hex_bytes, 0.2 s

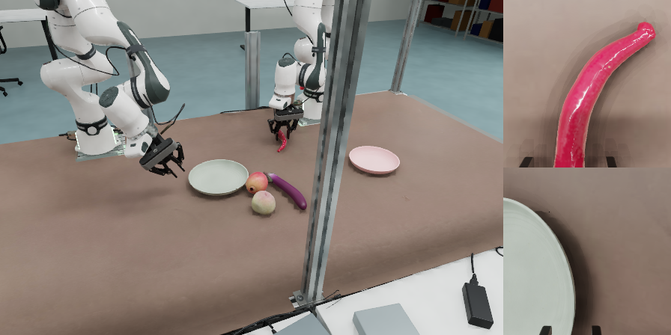R -255 675 1012, 42 88 23, -77 48 -42, 30. L 141 757 1415, 0 100 1, -97 1 -25, 51. Camera 775, 0 55 84, 100 0 0

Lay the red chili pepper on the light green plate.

800800800800800800A9D7FD8038057FD7F7800E05
